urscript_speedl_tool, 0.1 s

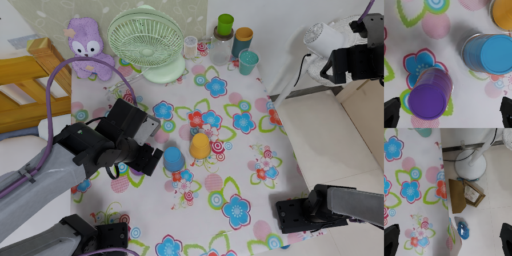R 347 400 327, -9 89 44, 99 3 13, 89. L -136 578 196, 17 94 28, 87 0 -50, 89. Camera 715, 0 91 42, 100 0 0

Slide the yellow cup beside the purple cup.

speedl(in_tool([0.000, 0.000, 0.000, 0.00, 0.00, 0.00]), a=5) # right
rq_move(1) # right
speedl(in_tool([0.187, 0.151, 0.086, -0.30, 0.00, 0.88]), a=5) # left
rq_move(1) # left
